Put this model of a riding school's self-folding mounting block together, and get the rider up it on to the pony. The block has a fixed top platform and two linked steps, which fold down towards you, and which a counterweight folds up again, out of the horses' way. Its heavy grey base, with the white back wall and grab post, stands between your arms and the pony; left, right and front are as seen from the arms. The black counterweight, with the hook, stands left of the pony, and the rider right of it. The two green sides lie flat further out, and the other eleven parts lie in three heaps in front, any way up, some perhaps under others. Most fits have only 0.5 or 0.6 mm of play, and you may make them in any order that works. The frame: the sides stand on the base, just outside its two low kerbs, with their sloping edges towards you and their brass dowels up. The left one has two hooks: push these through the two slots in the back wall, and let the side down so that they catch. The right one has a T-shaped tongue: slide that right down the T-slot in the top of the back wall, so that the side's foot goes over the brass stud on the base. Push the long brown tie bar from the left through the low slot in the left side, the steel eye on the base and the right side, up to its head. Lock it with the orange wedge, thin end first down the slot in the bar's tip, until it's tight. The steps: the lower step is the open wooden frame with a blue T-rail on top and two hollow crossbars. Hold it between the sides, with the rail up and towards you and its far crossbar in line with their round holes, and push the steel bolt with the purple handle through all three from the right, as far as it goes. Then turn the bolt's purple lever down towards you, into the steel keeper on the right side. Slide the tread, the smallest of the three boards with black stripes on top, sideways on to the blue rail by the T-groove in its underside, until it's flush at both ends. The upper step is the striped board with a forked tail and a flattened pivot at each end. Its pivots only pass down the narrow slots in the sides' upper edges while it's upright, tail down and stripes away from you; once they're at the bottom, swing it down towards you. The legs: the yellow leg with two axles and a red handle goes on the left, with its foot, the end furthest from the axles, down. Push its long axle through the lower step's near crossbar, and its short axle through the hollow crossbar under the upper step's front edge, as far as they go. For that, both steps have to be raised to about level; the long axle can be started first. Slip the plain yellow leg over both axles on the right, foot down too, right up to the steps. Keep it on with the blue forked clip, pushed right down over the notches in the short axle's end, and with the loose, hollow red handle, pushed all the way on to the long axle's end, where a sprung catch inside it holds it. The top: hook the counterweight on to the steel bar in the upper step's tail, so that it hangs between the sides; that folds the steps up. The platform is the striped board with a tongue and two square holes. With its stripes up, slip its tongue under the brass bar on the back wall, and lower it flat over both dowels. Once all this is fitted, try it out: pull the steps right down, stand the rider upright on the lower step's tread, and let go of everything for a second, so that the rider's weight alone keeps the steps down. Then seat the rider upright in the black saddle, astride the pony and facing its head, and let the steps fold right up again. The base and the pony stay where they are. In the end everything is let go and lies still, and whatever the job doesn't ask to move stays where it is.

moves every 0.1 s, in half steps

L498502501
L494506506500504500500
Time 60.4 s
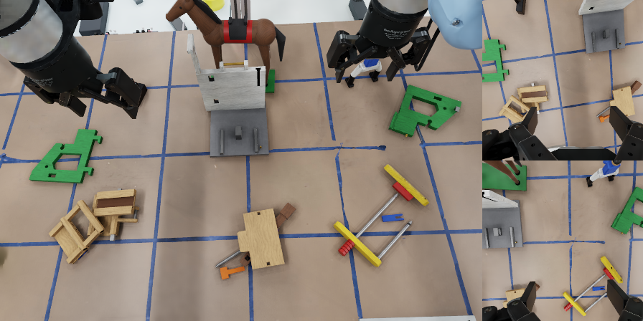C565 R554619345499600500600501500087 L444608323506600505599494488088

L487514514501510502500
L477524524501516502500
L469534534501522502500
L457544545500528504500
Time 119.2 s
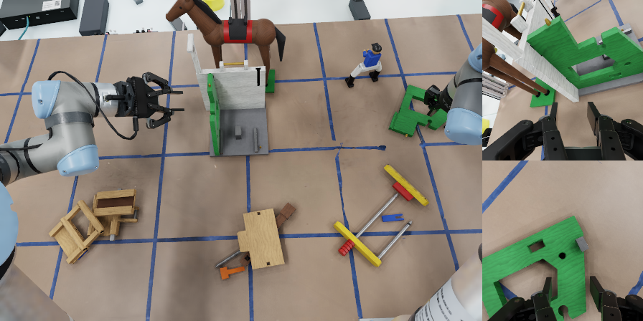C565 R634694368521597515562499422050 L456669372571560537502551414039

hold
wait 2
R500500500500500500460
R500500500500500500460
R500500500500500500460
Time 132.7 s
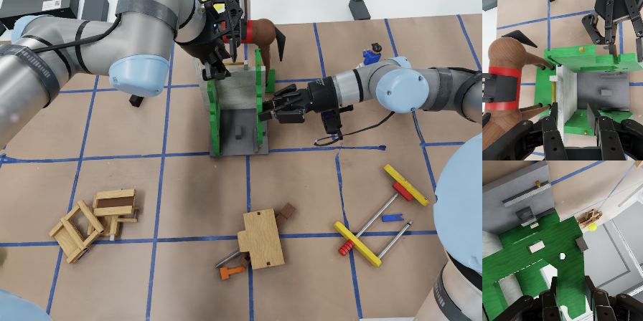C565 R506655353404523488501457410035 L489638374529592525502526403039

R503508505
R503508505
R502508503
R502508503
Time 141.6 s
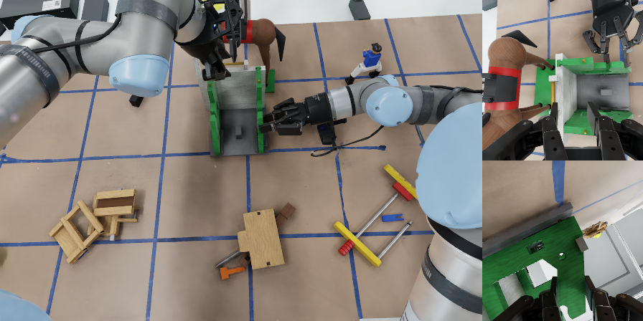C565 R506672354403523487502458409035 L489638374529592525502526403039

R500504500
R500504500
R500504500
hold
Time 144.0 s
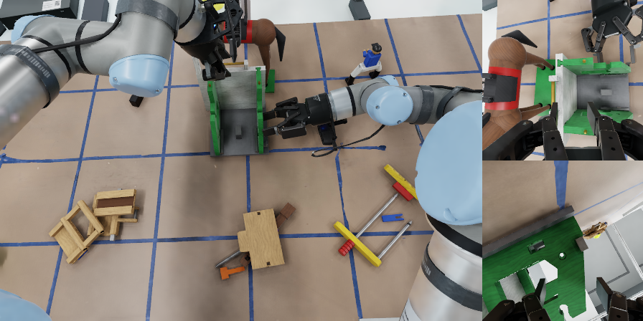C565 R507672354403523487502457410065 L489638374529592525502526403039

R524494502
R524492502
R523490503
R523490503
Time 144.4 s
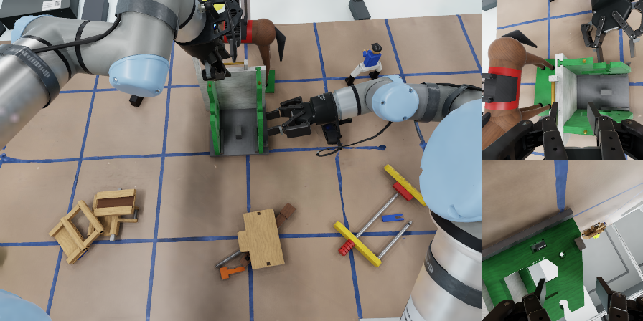C565 R510672355403523487502457410065 L489638374529592525502526403039

R521490504
R520492503
R517492502
R515492503
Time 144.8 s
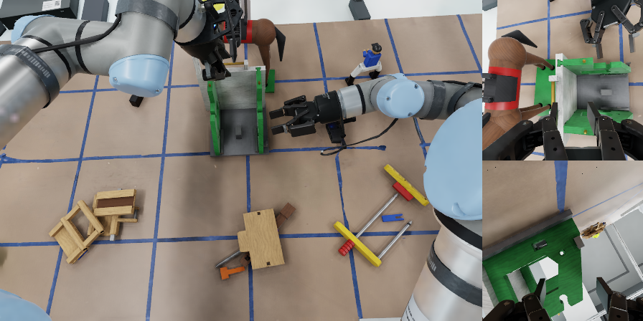C565 R513671355403523487502457410065 L489638374529592525502526403039

R514494501
R513494502
R513494502
R510494501
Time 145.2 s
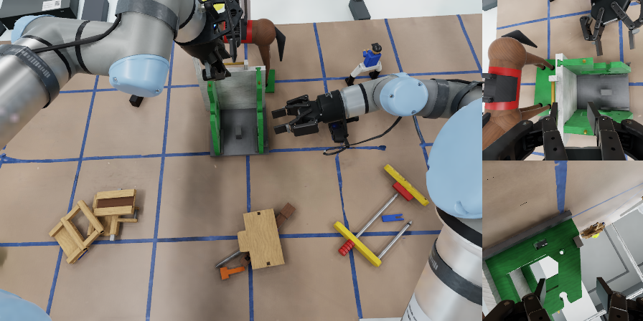C565 R514671355403522487502457410065 L489638374529592525502526403039

R508494502
R505494502
R505494502
R507494501
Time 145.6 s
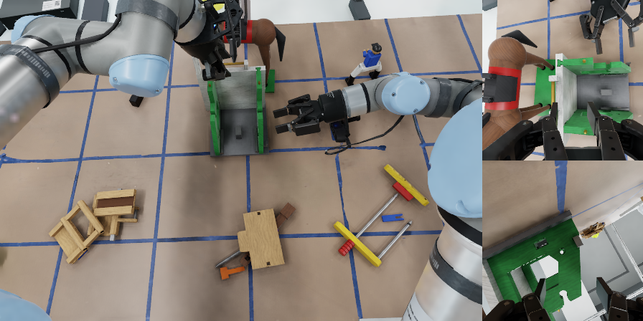C565 R515671355403522487502457410065 L489638374529592525502526403039

R508494502
R508494502
R508494502
R508494502
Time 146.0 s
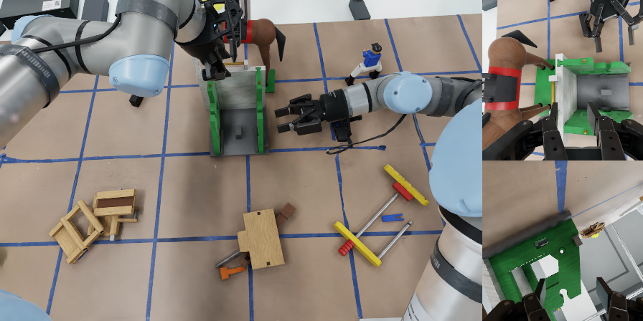C565 R516671356403522487502457410065 L489638374529592525502526403039

R507494501
R507494501
R507496501
R505496502
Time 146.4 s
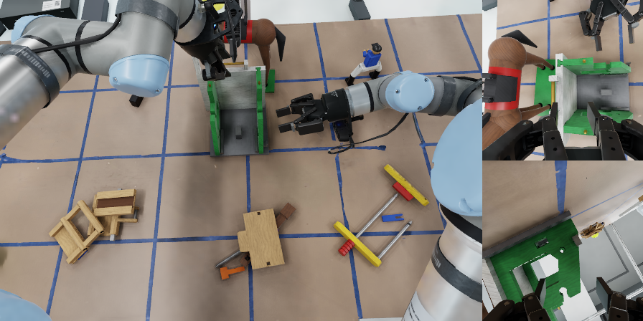C565 R517670356403522487502457410065 L489638374529592525502526403039

R503496501
R501496502
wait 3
L507500484497498499500
L518500439493494499500
L536504372485486502500
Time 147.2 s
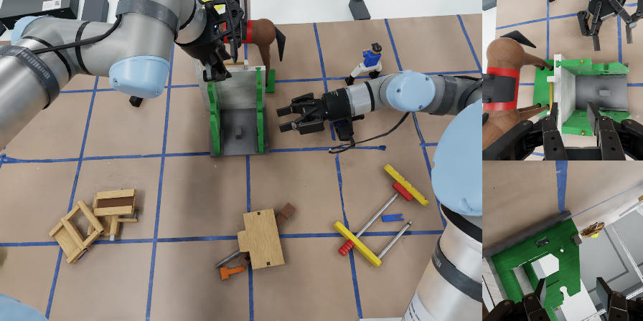C565 R517670356403523487502457410065 L490638372529593524503525403039

L549510291475478505500
L553518215468470509500
L541518256474476508500
L529528215472472511500
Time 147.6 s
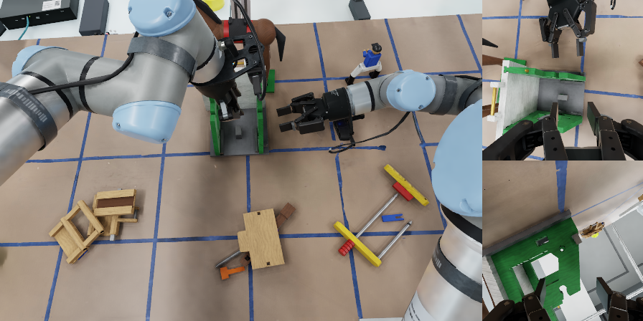C565 R517670356403523487502457410065 L496640344525595517512514402039

L515524287480478509500
L502536244476474514500
L484548208476470518500
L482542260479474516500
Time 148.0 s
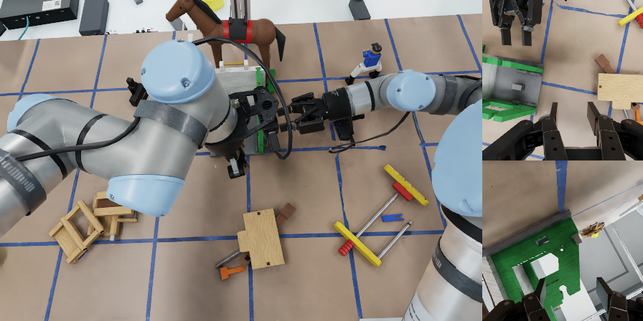C565 R517670356403523487502457410065 L497643314518598510522506403039

L465552239480472518500
L451556247483472519500
L459546305487478514500
L454546321488480516500
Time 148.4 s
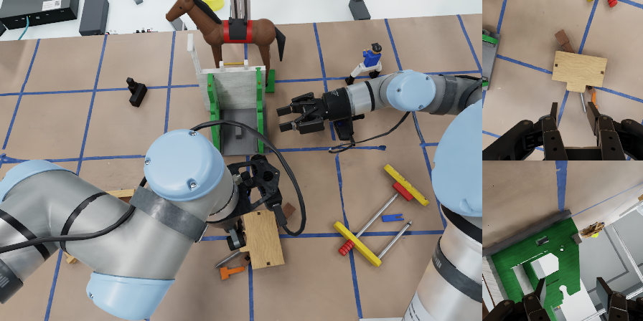C565 R517670356403523487502457410065 L493649285510599504532500405039

L461538366491486512500
L470528407493490508500
L481518442497494506500
L488510467
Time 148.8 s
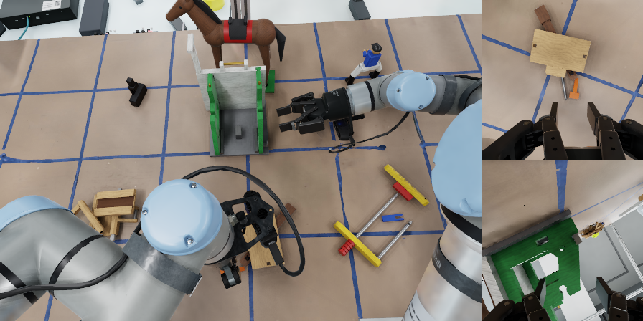C565 R517670356403523487502457410065 L489653272506600502537499407039

L495506482
L498502492
L500502496
hold
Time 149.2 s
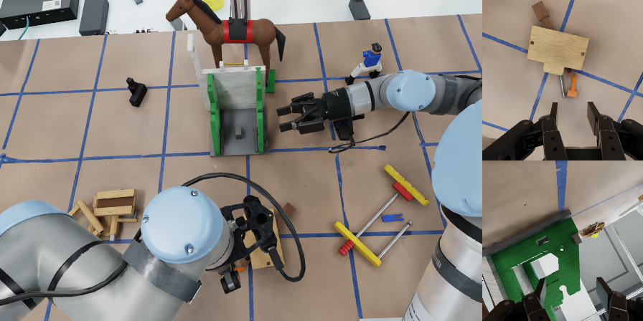C565 R517670356403523487502457410065 L489653271505600502537499407039

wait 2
L490500506500496500500
L464500530500482500500
L423496559498462501500
L375494591497440502500
L325492613497418502500
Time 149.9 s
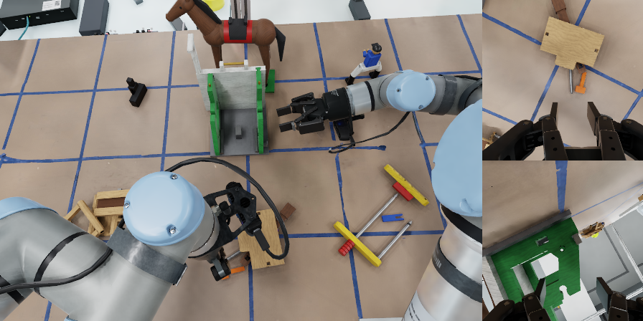C565 R517670356403523487502457410065 L481653277505600502549499413039

L281490621496400505500
L318492593498418504500
L295490584498408504500
L277490569497402502500
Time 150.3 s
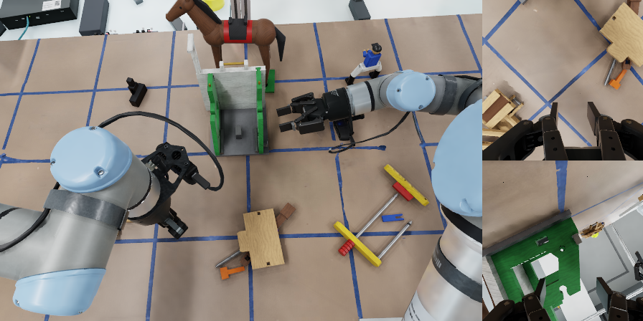C565 R517670356403523487502457410065 L457652290503600502578499437039

L253490555495392503500
L300492537497414502500
L302492520497414502500
L319494506497420502500
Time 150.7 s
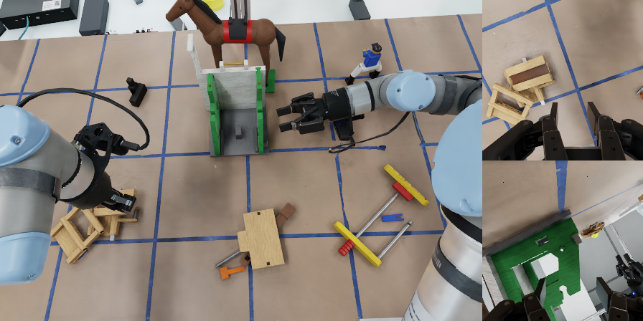C565 R517670356403523487502457410065 L432651296501600501596499472039

L335494497497426502500
L367496492497440502500
L410496491498458501500
L446498494498474501500
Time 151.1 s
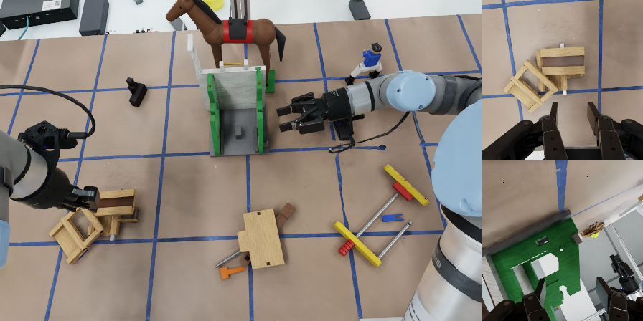C565 R517670356403523487502457410065 L415650295500600500600500498039

L472498495500486500500
L487500498500494500500
L495500498
hold
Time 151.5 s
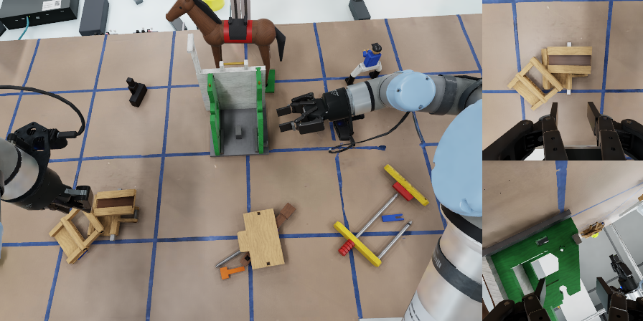C565 R517670356403523487502457410065 L412650295500600500600500502039

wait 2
R500492479495496496500
R497474430482490485500
R498452366469480469500
R500436309457474456500
R508434282453474449500
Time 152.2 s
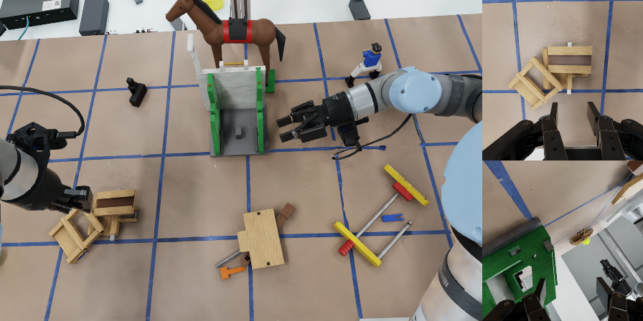C565 R517665343407530477504447415065 L412650295500600500600500502039

R512444305459478452500
R512462358470484464500
R508478413483490478500
R506488453490496487500
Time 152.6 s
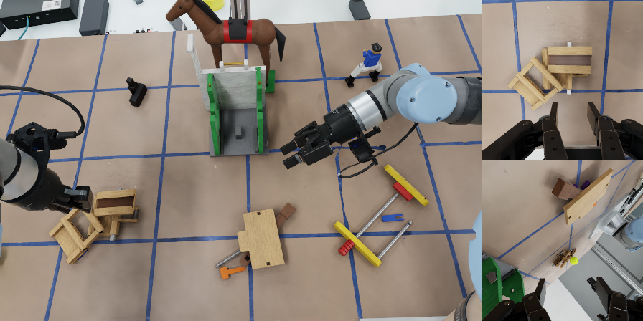C565 R518660324415541465500436424065 L412650295500600500600500502039

R503494477496498493500
R501496490
R500496496
hold
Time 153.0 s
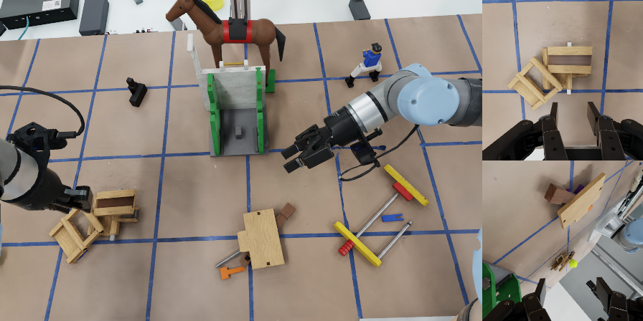C565 R518660322416542464499434425065 L412650295500600500600500502039

hold
R499500498
R497502495498498497500
R493506488496498493500
R490510478492496486500
R484516468489496481500
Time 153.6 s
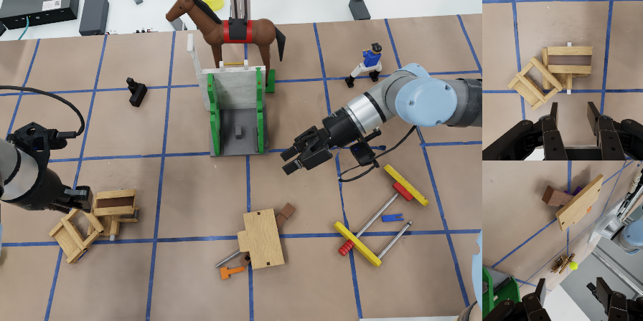C565 R518660320418543463498433426065 L412650295500600500600500502039

R481522458485494474500
R479528450484494468500
R477532444480494461500
R475536440479496455500
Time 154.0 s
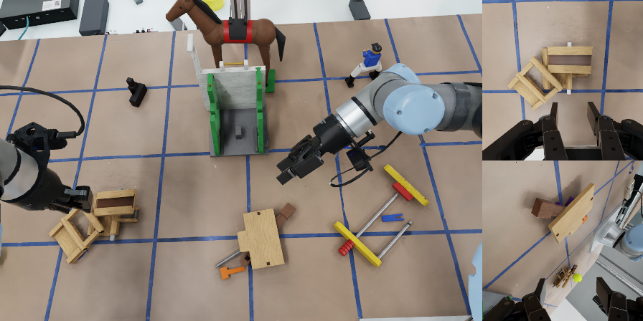C565 R515664314425551458491429430065 L412650295500600500600500502039

R476540438480496449500
R478542437482500444500
R480544436484502440500
R483546438486506434500
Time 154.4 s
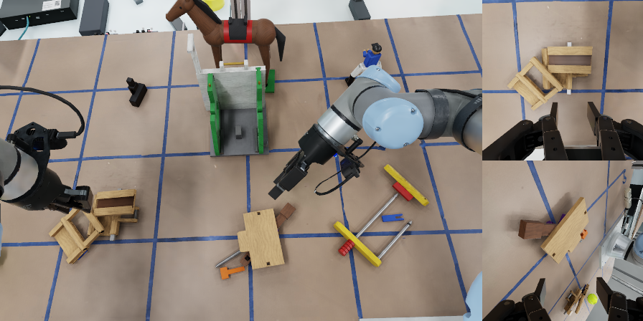C565 R512669307438562452475427436065 L412650295500600500600500502039

R485546442489510432500
R487544445493514431500
R489542451497520430500
R490538458504524429500
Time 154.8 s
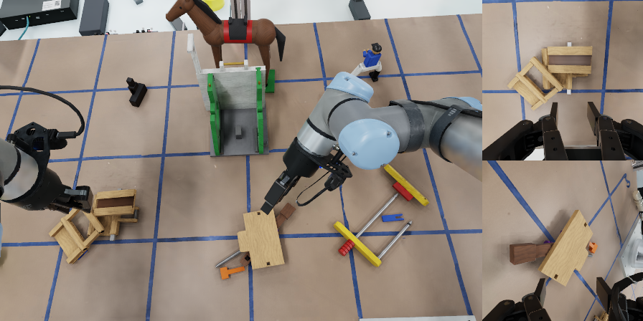C565 R511674300456576452452435441065 L412650295500600500600500502039

R489534465509528431500
R490530471513532433500
R490524478519536436500
R490518483522540442500
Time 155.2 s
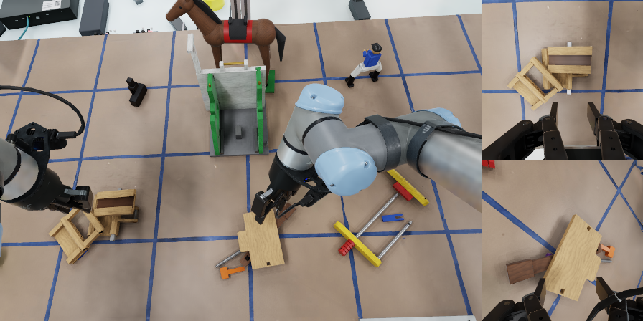C565 R510678296474588460429454446065 L412650295500600500600500502039

R489512488527542446500
R489506493530544451500
R488502495533544456500
R487496498534544462500
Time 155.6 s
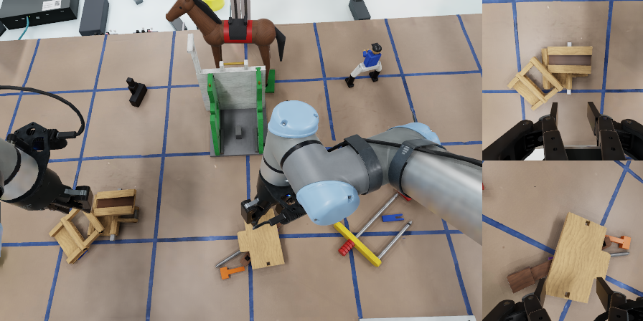C565 R508680294488596474413477456065 L412650295500600500600500502039

R487492501534544467500
R485488502533542472500
R486486503531540478500
R486486503530536483500
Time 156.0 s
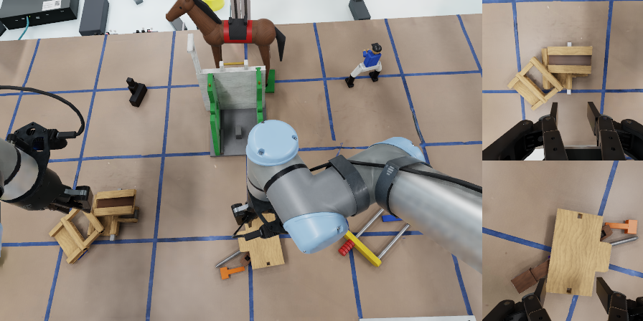C565 R507679294497599488405494470065 L412650295500600500600500502039

R486486503527532487500
R489486504523526492500
R490488503519522494500
R492490502513516495500
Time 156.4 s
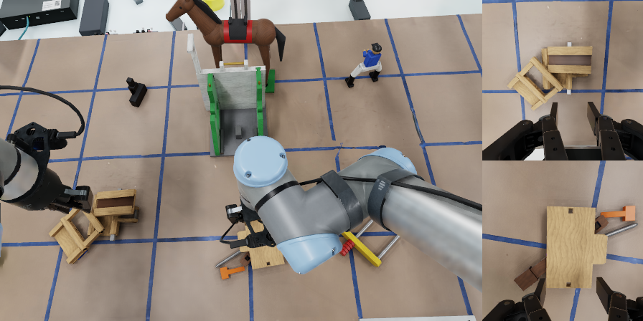C565 R505677295501600498402501481065 L412650295500600500600500502039

R497492502508510498500
R497494502504506500500
hold
hold
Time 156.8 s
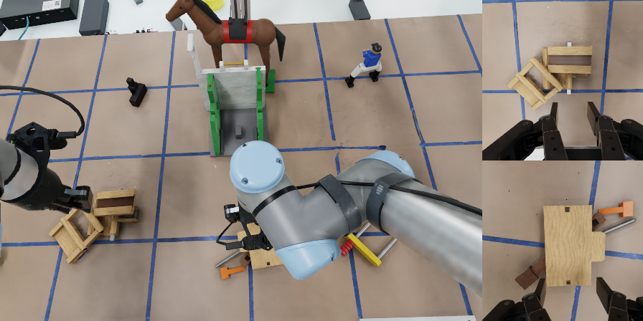C565 R505676295502600501401502485065 L412650295500600500600500502039

hold
hold
R500510500502500499522
R500520500502500499522
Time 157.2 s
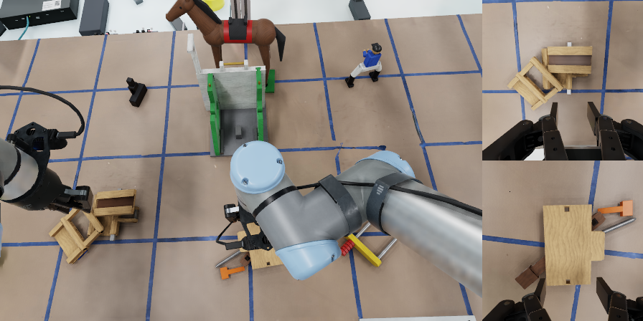C565 R505676295502600501401502485065 L412650295500600500600500502039

R502530499501500497522
R502536499501500497521
R502532499499500498506
R502532499
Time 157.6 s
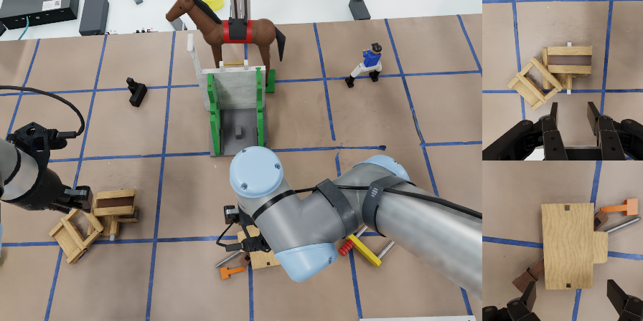C565 R505680295502600502401502485087 L412650295500600500600500502039

R502530499
R502528499
R503526501
R503524501
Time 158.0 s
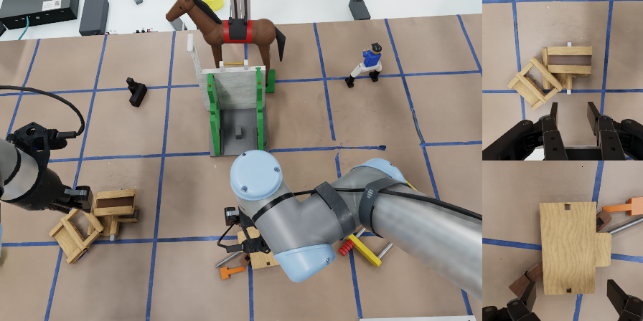C565 R505683295502600501401502485087 L412650295500600500600500502039

R503524501
R503522501
R502520499
R502518499
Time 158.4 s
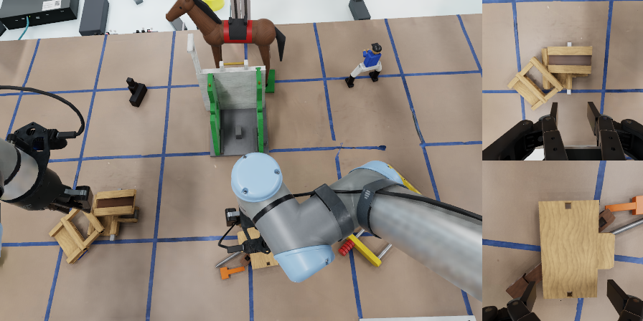C565 R505685295502600501401502485087 L412650295500600500600500502039

R502516499
R502514499
R502514499
R503512501
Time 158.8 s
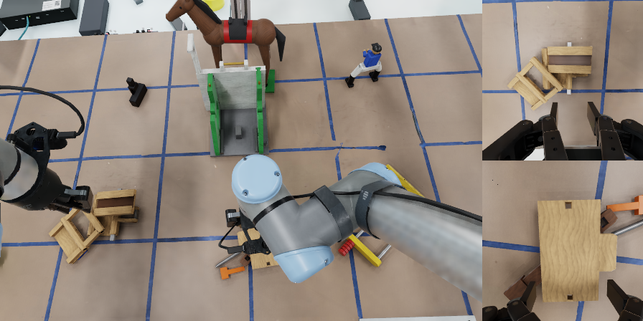C565 R505687295502600501401502485087 L412650295500600500600500502039

R501512502
R501512502
R501512502
R502512499
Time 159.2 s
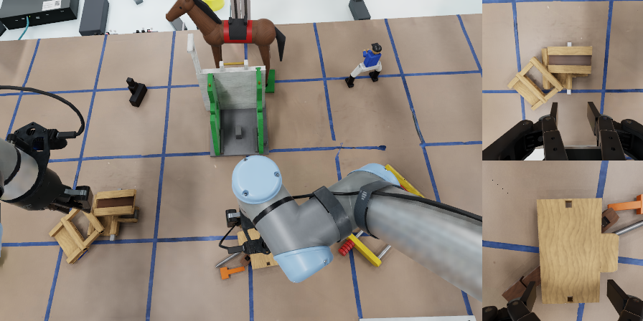C565 R505688295502600501401502485087 L412650295500600500600500502039

R502512499
R502512499
R502512499
R502512499
